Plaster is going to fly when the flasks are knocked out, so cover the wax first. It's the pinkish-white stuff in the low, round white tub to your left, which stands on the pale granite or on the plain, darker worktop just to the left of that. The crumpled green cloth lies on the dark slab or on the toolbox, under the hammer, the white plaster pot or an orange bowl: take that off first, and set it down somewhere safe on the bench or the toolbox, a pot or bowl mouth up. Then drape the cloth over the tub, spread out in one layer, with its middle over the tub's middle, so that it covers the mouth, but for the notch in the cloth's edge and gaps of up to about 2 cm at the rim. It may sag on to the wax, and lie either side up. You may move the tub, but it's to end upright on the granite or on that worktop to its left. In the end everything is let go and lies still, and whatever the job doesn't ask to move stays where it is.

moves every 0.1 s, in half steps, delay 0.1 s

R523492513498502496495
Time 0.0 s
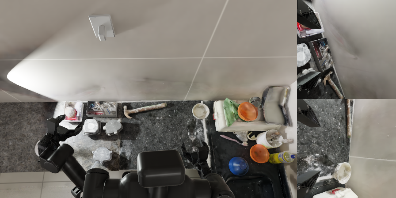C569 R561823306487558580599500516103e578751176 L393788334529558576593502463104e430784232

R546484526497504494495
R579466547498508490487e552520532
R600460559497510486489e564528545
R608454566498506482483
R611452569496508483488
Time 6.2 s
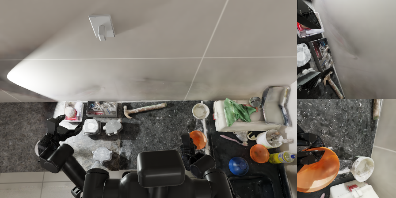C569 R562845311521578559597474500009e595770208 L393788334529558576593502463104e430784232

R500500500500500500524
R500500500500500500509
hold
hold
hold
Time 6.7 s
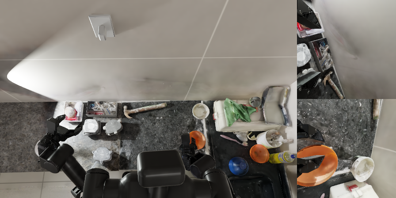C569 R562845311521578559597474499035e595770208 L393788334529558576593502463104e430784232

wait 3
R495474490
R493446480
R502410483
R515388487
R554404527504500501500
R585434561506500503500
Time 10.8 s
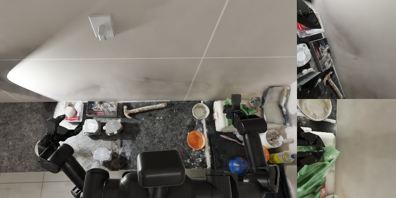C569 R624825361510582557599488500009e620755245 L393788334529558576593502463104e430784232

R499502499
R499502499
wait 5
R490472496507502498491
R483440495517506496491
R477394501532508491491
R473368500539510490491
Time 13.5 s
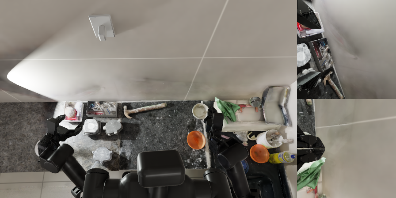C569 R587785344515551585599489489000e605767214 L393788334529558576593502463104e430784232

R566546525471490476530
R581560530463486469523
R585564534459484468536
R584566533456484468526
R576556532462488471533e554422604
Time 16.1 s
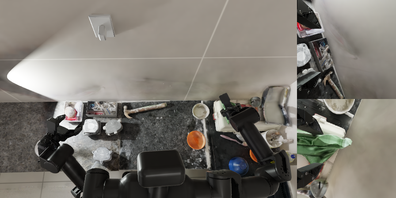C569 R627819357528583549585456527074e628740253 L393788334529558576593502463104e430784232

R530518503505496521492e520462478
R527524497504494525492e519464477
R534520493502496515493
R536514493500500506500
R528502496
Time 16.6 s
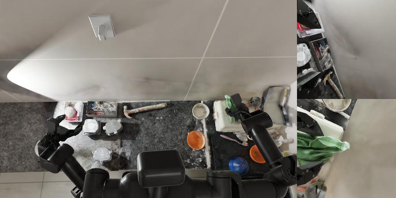C569 R634822359511584553591470529067e632733249 L393788334529558576593502463104e430784232

R524490498500500503500
R501466501502500507493
R486446501502502510493
R448454507506500511488
R421476506506500511491
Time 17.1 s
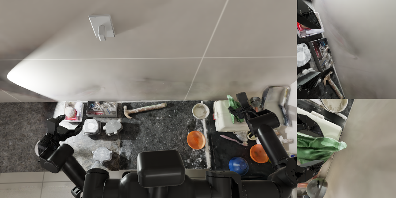C569 R635816359507584554593475528061e633728248 L393788334529558576593502463104e430784232

R424494501502498510491
R445496504502498507495
R472496504
R487498502
hold
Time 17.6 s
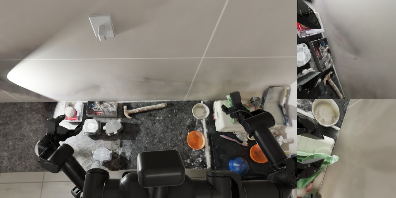C569 R621813360502583556594480527051e633729248 L393788334529558576593502463104e430784232

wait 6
R488508492500512508509
R479516484498524517509
R481524477497526519516
R485522481498526517512
R499520486498516511509
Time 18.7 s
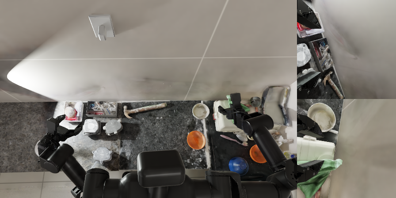C569 R617815357501583556599491512063e633731246 L393788334529558576593502463104e430784232

R511518491499506504500
R521512498
R523512499
R524512500
R524512500
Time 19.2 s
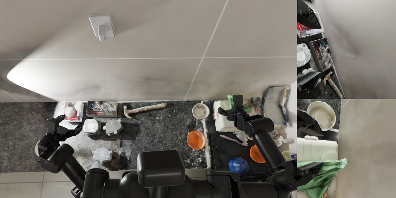C569 R619818356501583555600495507069e633732245 L393788334529558576593502463104e430784232

R524510500
R524510500
R523514499
R521514500
R520516502
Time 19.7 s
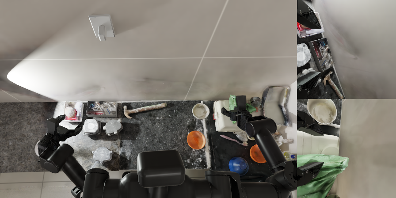C569 R626821356501583555600494507069e632732245 L393788334529558576593502463104e430784232

R520516502
R518514501
R517514499
R514504499
R510496501500502497500
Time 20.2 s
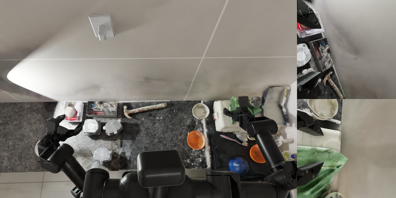C569 R630824356501583555600495507069e632733245 L393788334529558576593502463104e430784232

R509470502504502490487
R506448505506502484487
R510452507506500484483
R507464507505500488490
R506482503501500493494
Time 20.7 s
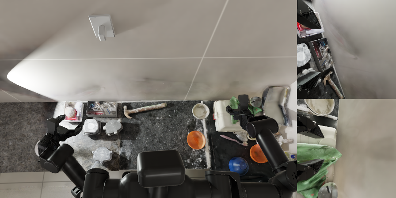C569 R632816358510581558599485504054e633729244 L393788334529558576593502463104e430784232

R501494501e499506499
hold
hold
hold
hold
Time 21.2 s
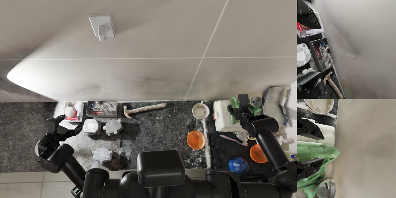C569 R632814358512580559598483504050e633730245 L393788334529558576593502463104e430784232

R502520504496504504500
R503538511493510507500
R502540518495512509493
R502532521497510506493
R504524520500504503495
R501522517
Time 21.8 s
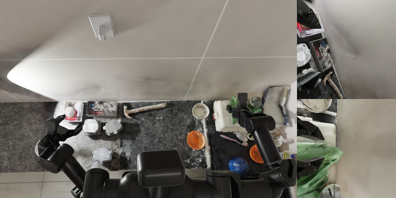C569 R633823360512583554599487498045e630738248 L393788334529558576593502463104e430784232

R502512510500502500460
R500504503499502501460
R503500500499500501466
R500504497499500501485
R501504496500500500490
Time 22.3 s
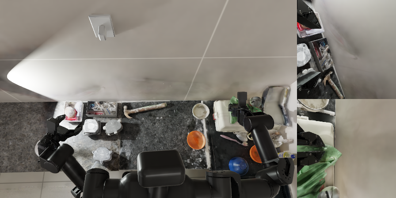C569 R633825363511583555599488498011e628741251 L393788334529558576593502463104e430784232

R501504496500500500490
R501504496499500499490
R500504497
R499504499
hold
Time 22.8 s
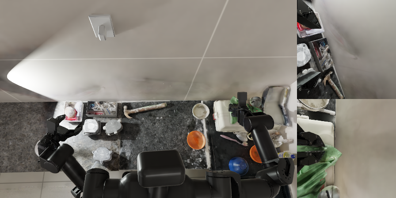C569 R634825362512583554599487498010e628741251 L393788334529558576593502463104e430784232

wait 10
R499496499
R499490499
R493476496503500500490
R488460495506500500490
R489448498510498498490
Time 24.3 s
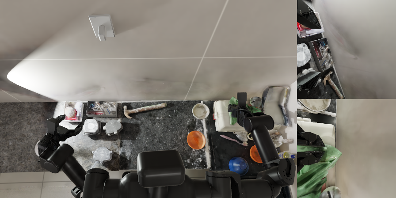C569 R632823361511583554599488498010e629739249 L393788334529558576593502463104e430784232

R489444498511498497490
R484446494508498497490
R484446494508498497490
R486448498508498497491
R487456496507498495491
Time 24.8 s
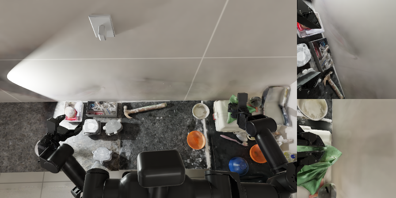C569 R627811359511579560599488498010e633731244 L393788334529558576593502463104e430784232

R494472500506500497491
R499488501e500502494
R500492503e498508496
R499490507
R500488508
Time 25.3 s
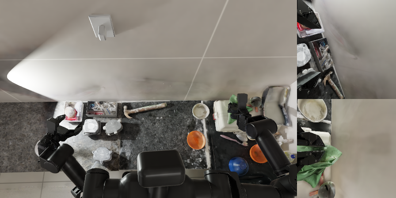C569 R626808358512578562599486497010e634728242 L393788334529558576593502463104e430784232

R500490508
R500492506
R500496503
hold
hold
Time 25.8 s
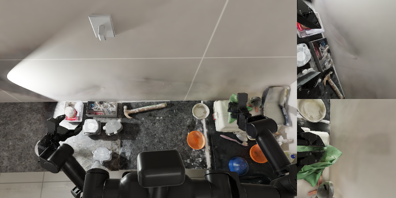C569 R626807359512577563599486497010e634728242 L393788334529558576593502463104e430784232

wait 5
R492474490506498500491
R485450481511498499491
R482444467513496498491
R480446460513498501491
R476438467517498502491
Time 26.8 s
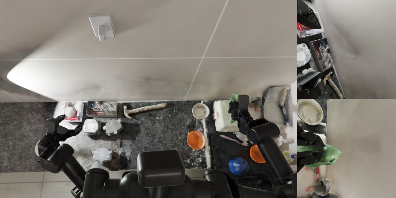C569 R623796355512571569599485498010e633729232 L393788334529558576593502463104e430784232

R473432470518498501491
R462442468518498501491
R455448469521498500491
R431466466516500504491
R412480463509502505491
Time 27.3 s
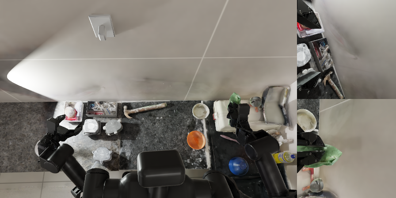C569 R616781349511559580599485498010e628739217 L393788334529558576593502463104e430784232

R395500469505500507491
R391516474505498507491
R388524474505498507491
R390528472505500507491
R391534465505500507491
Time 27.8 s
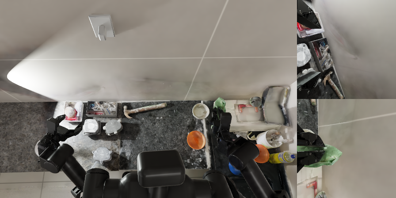C569 R590781341511553584599489494009e622746212 L393788334529558576593502463104e430784232

R393538457503498508491
R397544444502492510491
R405548438499486510491
R417558424495484509491
R427558420496484507491
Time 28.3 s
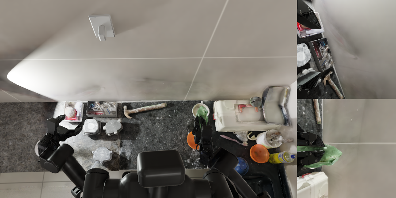C569 R567789330504549587600495499009e617751206 L393788334529558576593502463104e430784232

R430562414496484507491
R434568412495484506491
R430576428493486499491
R427580447494488495491
R426574483497494486491
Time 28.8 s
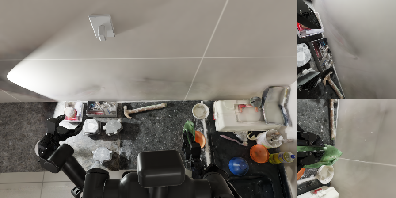C569 R550804312492550586599495512009e613748198 L393788334529558576593502463104e430784232

R428572510495500476491
R423564530498500476491
R424558539500498476491
R427562536492500485491
R427562536486502495491
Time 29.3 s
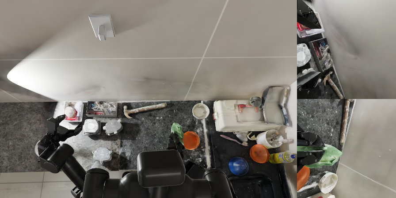C569 R535821315502553585596475513009e597768205 L393788334529558576593502463104e430784232

R428560537484504499491e400556544
R429562536483506498491e402546548
R428564532483506498492
R429562533484504499492
R436558523479502508492
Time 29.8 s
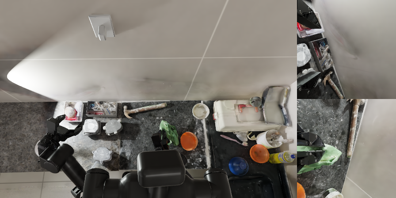C569 R518837323508565576596473512009e573781217 L393788334529558576593502463104e430784232

R444554517477502514492
R452552513477504517492e471510555
R451554509475504518492e481508559
R465540514482502514492
R469532510484502512492
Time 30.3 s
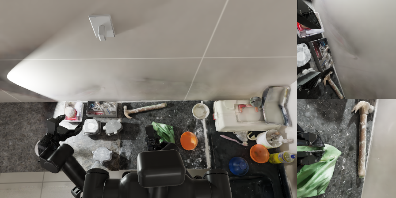C569 R502853326500581559599490514009e560785230 L393788334529558576593502463104e430784232

R483520504490502508492
R496506504e508500515
R500504497e513502512
R503504500
R500504497
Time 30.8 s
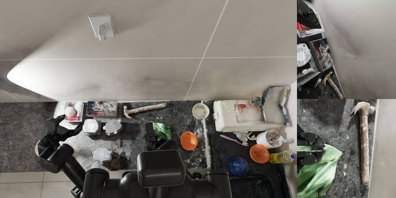C569 R499856328497584555599495513009e558785234 L393788334529558576593502463104e430784232

R500504497
R500502497
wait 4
R500500500500500500522
R500500500500500500522
R500500500500500500518
R500500500500500500507
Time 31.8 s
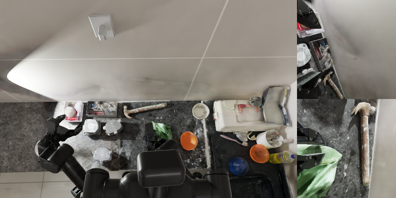C569 R499856327497584555599495513026e559785234 L393788334529558576593502463104e430784232

hold
hold
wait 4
R502472491
R502442483
R524412476501500496500
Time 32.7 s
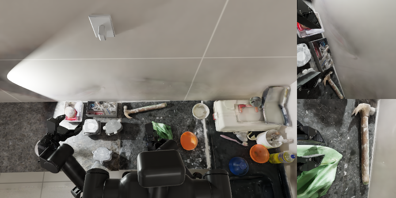C569 R499853326497584554599495514029e560785233 L393788334529558576593502463104e430784232

R548398471502500491500e537498483
R582412475505500488500e562498486
R613434484508496480500
R624446480506498478500
R622452479505498480500
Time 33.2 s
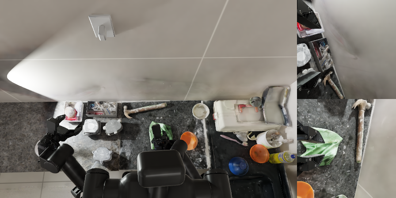C569 R518832319506582556597482515029e571783228 L393788334529558576593502463104e430784232

R626464472506498478505e584478471
R630474470506500478505e596468466
R630488464505498477511
R630496462505498477509
R617504461502498480512
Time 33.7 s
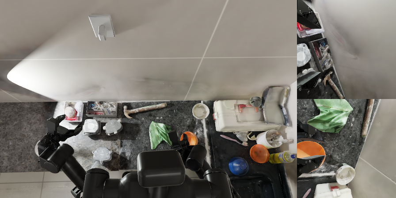C569 R550825312520577561592463516037e592776219 L393788334529558576593502463104e430784232

R605508463501498482508
R574506473501498487507
R550504478500498492500
R524502489
R508500497
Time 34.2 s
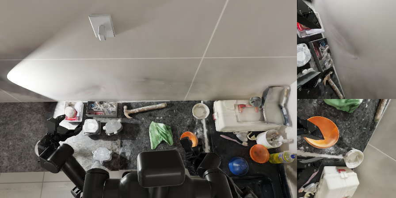C569 R570826306528573562587453516048e609763213 L393788334529558576593502463104e430784232

hold
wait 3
R503522508501500499493
R507546520501502499493
R508554521499502499489
R508548524500502497492
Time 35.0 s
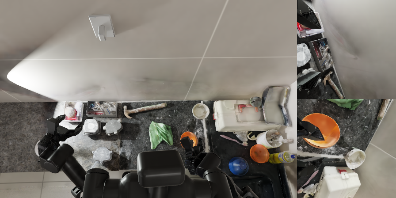C569 R572832308529572562586452516043e610763214 L393788334529558576593502463104e430784232

R507534522501500499495
R505526518
R505512510500500500463
R502504504500500500463
R499502501500500500474
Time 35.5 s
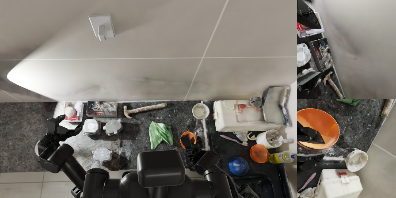C569 R573839312530572562586451515016e609764217 L393788334529558576593502463104e430784232

R500502500500500500493
R499502499500500500494
R499502499500500500494
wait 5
R510494501495500517494
R520486502493500534494
R538488505491500549494
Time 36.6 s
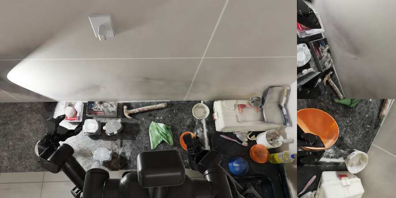C569 R573839312522576561590461516006e612761217 L393788334529558576593502463104e430784232

R556498507491502557494
R567514507491502554494
R564530501488502554494
R551534501491502543494
R543530504494504530494
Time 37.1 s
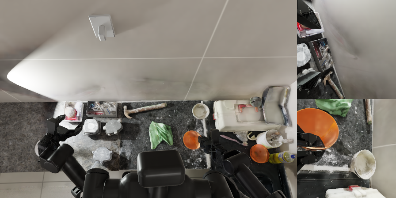C569 R581841313478582553597515519006e624743213 L393788334529558576593502463104e430784232

R520528502495502517494
R513526506
R500512506
R499502504
R497498503
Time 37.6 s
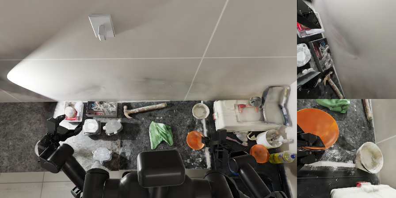C569 R586847313470581551595525517006e624744214 L393788334529558576593502463104e431784232

hold
hold
R499498501501500501530 L526512507500498497500
R499498501501500501530 L550526513498496496500
R501500501500500500524 L586542522498496493491e545506471
R503500500500500500509 L607552528498494493491e555504464
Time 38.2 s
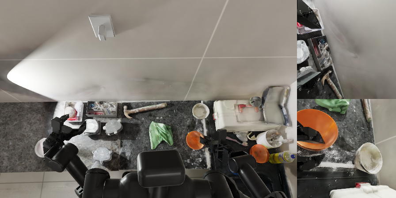C569 R585847314469580551595526517030e624744214 L399791336528558577594500466103e435784231

R507472493 L621560524495494490487
R511446485 L623560523497494489491
R513428480502508489500 L625554517497496489490e513490444
R517422475503516479500 L625556506494496492493
R507430474507526471500 L624552497487496494490
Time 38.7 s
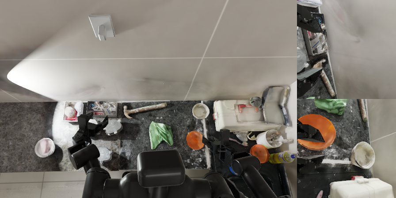C569 R588836311477581554597520512035e625739209 L428805343526557578596493474088e445784221

R508442483510536460500 L630548494481496488492
R495454485508534464500 L631536493481496488489
R487458494510528471500 L630532489481496488492
R490470496508520480500 L628534484483498489489
R486480498505512488500 L622540479481496491492
